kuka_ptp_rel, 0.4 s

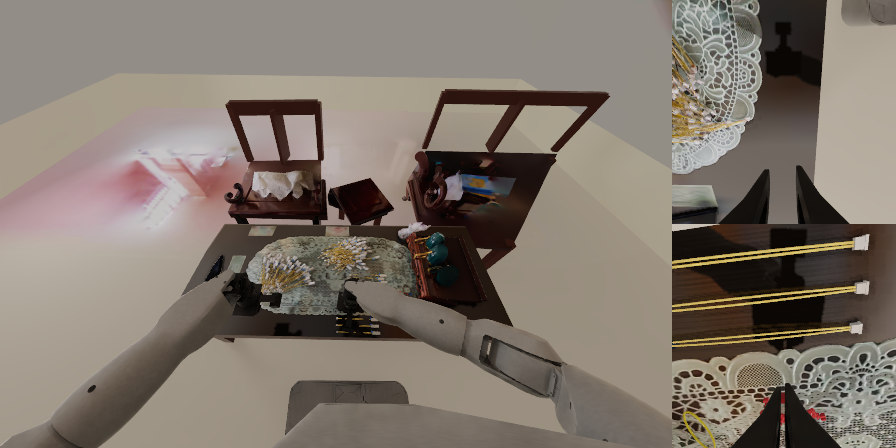R joints -30 -25 75 84 61 20 71, 417 -2 39, 1 -2 -100, 15 99 -2, 3. L joints -8 53 -20 -111 -41 27 80, 377 337 174, -1 0 -100, -100 2 1, 17. Torso joints -415. Base. Camera 158 59 914, 63 0 -78, 1 -100 0

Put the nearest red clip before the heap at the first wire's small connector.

R: PTP_REL {A1 4.24, A2 1.77, A3 -3.77, A4 0.96, A5 -0.99, A6 -14.72, A7 3.26}
R: GRIP(0.4)
L: GRIP(17.6)
